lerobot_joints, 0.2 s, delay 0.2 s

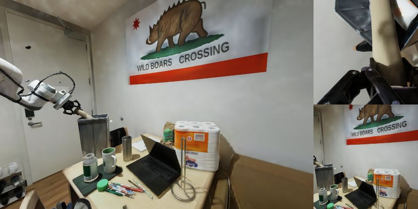R joints 57 30 -5 -82 -49 134 -4, 579 584 400, 74 3 -67, -67 12 -73, 43. Camera 299 -544 565, 75 66 -11, 66 -75 -1
{"j1.pos": 56.8, "j2.pos": 30.3, "j3.pos": -5.4, "j4.pos": -81.9, "j5.pos": -49.1, "j6.pos": 134.4, "j7.pos": -4.4, "grip.pos": 49}

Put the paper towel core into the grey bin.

{"j1.pos": 56.7, "j2.pos": 29.7, "j3.pos": -5.2, "j4.pos": -82.4, "j5.pos": -49.1, "j6.pos": 134.4, "j7.pos": -4.3, "grip.pos": 3}
